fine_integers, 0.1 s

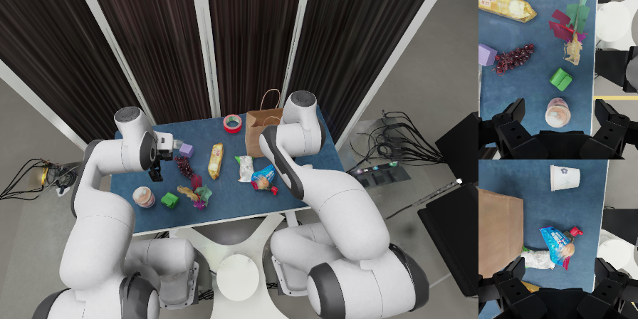R 351 -227 323, 6 2 -100, -99 -8 -6, 85. L 327 252 314, -3 0 -100, -100 -2 3, 85. Camera -133 -22 1202, 47 -3 -88, -9 -100 -2
35072,-22745,32333,-22752,20900,-460,8493,32690,25204,31404,22327,-21881,-332,8495

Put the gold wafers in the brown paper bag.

38455,-19590,31558,-23972,19092,-545,8493,32689,25204,31404,22327,-21881,-332,8495
